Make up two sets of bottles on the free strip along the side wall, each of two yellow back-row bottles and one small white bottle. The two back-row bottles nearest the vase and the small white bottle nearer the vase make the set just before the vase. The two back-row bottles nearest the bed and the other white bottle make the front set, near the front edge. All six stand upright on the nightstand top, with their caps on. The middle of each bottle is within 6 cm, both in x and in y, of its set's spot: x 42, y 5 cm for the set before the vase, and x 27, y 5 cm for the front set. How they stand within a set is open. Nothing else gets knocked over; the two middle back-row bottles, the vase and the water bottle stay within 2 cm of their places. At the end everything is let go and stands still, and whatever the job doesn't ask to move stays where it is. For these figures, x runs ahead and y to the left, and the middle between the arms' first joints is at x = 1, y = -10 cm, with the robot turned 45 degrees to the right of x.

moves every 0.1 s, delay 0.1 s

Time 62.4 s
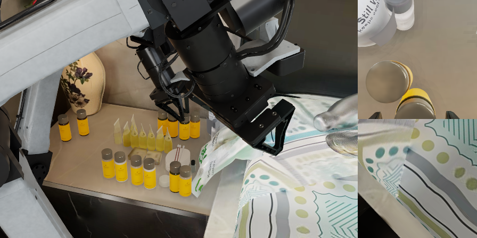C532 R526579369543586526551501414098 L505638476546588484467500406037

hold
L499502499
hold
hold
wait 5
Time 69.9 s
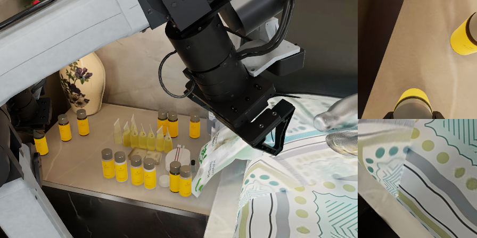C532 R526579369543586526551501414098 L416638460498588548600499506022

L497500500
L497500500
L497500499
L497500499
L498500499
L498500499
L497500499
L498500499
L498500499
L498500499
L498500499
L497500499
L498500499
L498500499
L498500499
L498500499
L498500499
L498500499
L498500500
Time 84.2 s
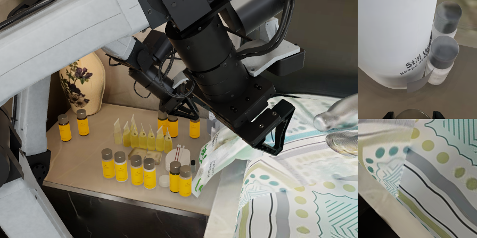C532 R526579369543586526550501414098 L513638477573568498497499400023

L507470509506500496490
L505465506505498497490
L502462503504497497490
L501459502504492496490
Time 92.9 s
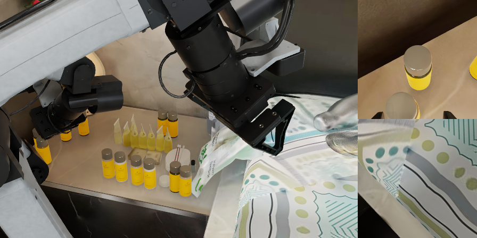C532 R526579369543586526550501414098 L426629451447567552572503569034

L539483526508515497500
L537482527508521499500
L534485527507525503500
L531488525505526506500
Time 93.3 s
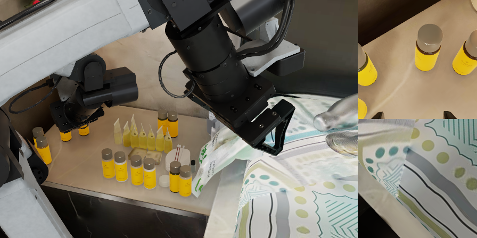C532 R526579369543586526550501414098 L436628457456567560579497561034

L530491522503527508500
L530493520502528509500
L533491518502528508500
L534492515502528508500
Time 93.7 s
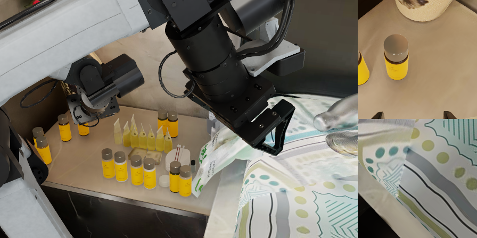C532 R526579369543586526550501414098 L450626466478562575593492535034

L537497510501528509500
L538501506500528509500
L541501503501528508500
L544501501501529506500
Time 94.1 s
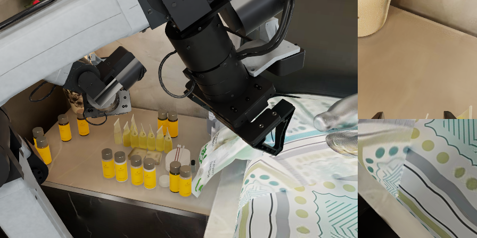C532 R526579369543586526550501414098 L461625471496558581599494510034

L546500497501529505500
L547500494501529504500
L549500490502530503500
L549500487502530502500
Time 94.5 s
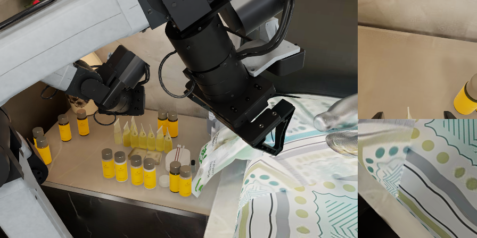C532 R526579369543586526550501414098 L474625472516555582598496483034

L548500483502530502500
L548500481502530501500
L550498481502529500500
L551495481502529499500
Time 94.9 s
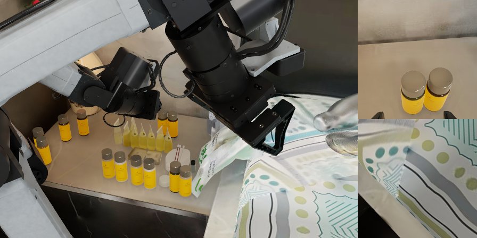C532 R526579369543586526550501414098 L487625469538552576590497457034

L553490482503527497500
L555483484504524495500
L552479486503520494500
L553481492503516494500
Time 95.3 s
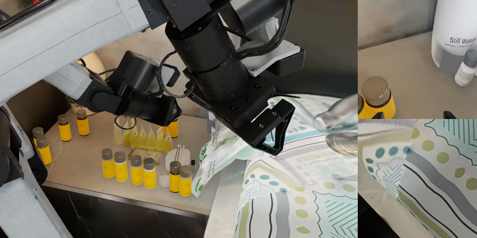C532 R526579369543586526550501414098 L500626465555551567578498438034

L552485496503513493500
L547490497502511495500
L535497497500508497500
L527497499500506496500
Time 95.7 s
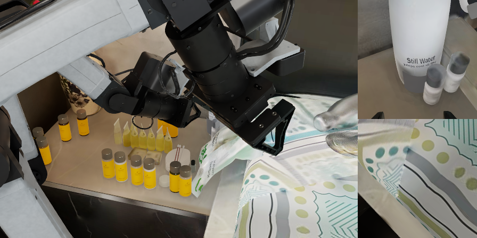C532 R526579369543586526550501414098 L510628465561549562572498430034

L522497499500504496500
L520496500500504496500
L519494500501503496500
L518490500501503496500
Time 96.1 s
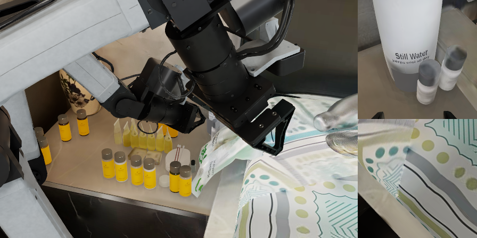C532 R526579369543586526550501414098 L513632465562551560571498429034

L517491500501503496500
L517491500501503496500
L517493500501503496500
L517493500500503496500
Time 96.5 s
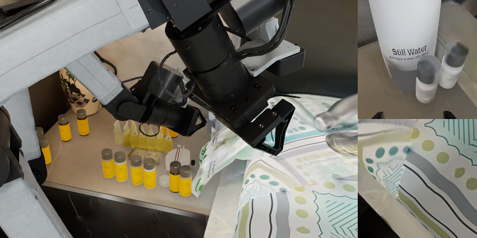C532 R526579369543586526550501414098 L514634465561552560570498429034

L516491500500502496500
L516488500501502496500
L516485500501502495500
L516484500501502495500
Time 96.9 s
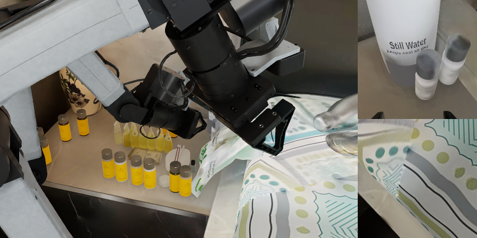C532 R526579369543586526550501414098 L514636465561553559570499429034

L516485500501502495500
L516484500501502495500
L516485500501503495500
L516485500501503495500
L516485500501503495500
L516485500501502495500
L516485500501502495500
L516484500501502495500
L516485500501502495500
L516485500501502495500
L516485500501502495500
L516485500501502495500
L516485500501502495500
L513488499500502495500
L508493498500502497500
L505497497
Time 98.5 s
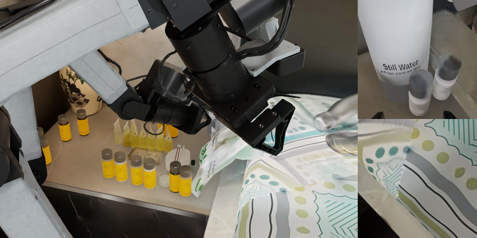C532 R526579369543586526550501414098 L516633466563550559570498428034

L504498498
L503498498
L503498498
L503498498
L503498498
L507502501
L511505504
L513510508
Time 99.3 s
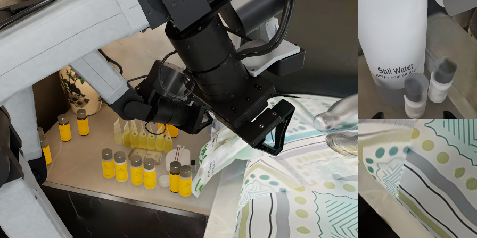C532 R526579369543586526550501414098 L518633466564549559569497428034

L512512509
L510510509
L507508509
L506506509
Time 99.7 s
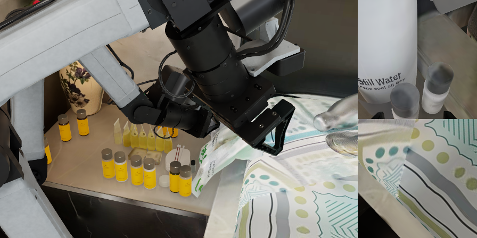C532 R526579369543586526550501414098 L523637467565550558568496427034

L505505509
L503505509
L501503508
L501504509
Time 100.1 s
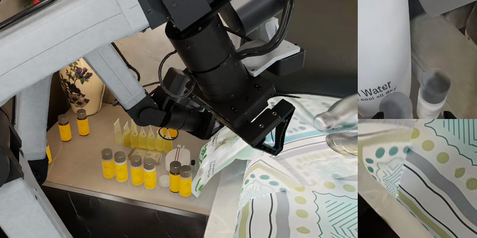C532 R526579369543586526550501414098 L525639468565550557568496426034

L502504510
L501505509
L499503507
L498501506
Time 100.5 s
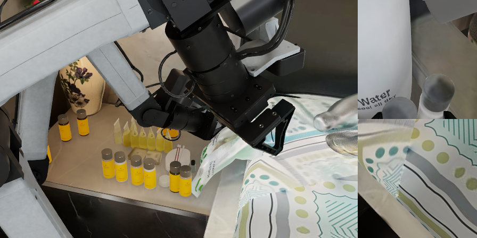C532 R526579369543586526550501414098 L526640470565549557568496427034

L498500506
L498500506
L497500506
L497501505
L497501505
L497501505
L497501506
L497501506
L497501505
L498501504
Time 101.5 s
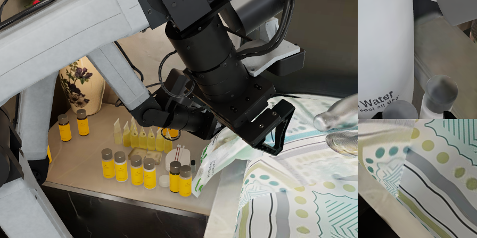C532 R526579369543586526550501414098 L526640470565549557568496427034

L498500503
L498500503
L498500504
L498501504
L498500504
L498500503
L498500504
L498501504
L498500503
L498500503
L498500504
L498500503
L498501503
L497501506
L495501508
L496501507
L497501505
L497501504
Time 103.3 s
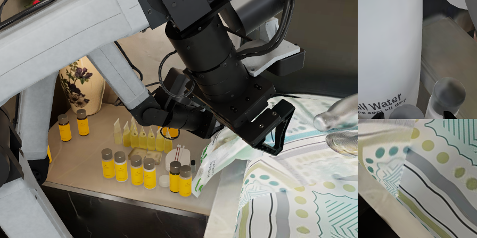C532 R526579369543586526550501414098 L526640471565549558568496427034

L497501504
L497501504
L498501503
L498501503
L498501503
L498501503
L498501503
L498501503
L498501503
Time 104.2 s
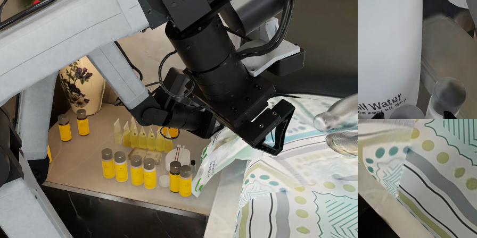C532 R526579369543586526550501414098 L526640471565549557568496426034

L498501502
hold
hold
hold
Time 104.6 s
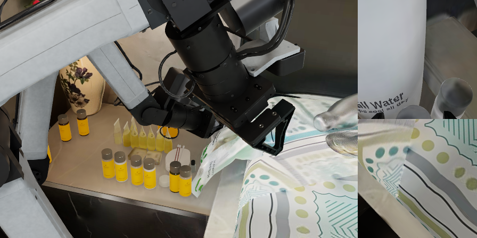C532 R526579369543586526550501414098 L525640472565549558568496427034

L500500500500500500475
L500500500500500500475
L500500499500500500488
L500500499500500500491
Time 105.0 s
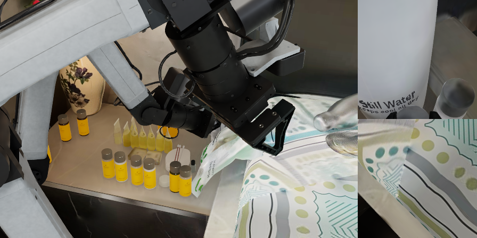C532 R526579369543586526550501414098 L525640472565549558568496427019

L500500499500500500491
L500500499500500500491
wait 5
L498494498
L496488497
L492481496
L488474495500499499490
L491466497501497496490
